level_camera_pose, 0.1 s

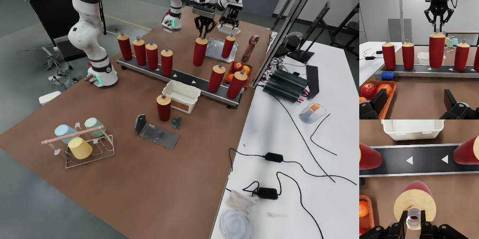R 169 435 968, -2 100 1, -91 -2 42, 23. L 404 503 1282, -39 22 -89, -92 -1 40, 88. Camera 772, 5 81 59, 100 -6 0
R542609492498600501409498542023 L601626570461522411408499540088

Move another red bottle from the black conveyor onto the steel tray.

R541604503500600500409500542000 L591626568462525411408500540088
